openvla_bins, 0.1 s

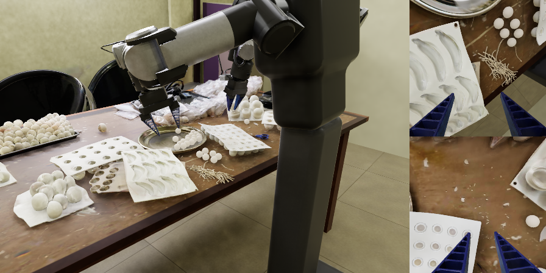R 126 -131 1471, -24 81 53, 77 -18 61, 35. L -124 -24 1068, 34 85 40, 93 -36 -4, 69. Camera 543, 0 -92 -38

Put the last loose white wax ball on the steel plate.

145 125 139 123 144 129 88 128 128 128 128 128 128 173
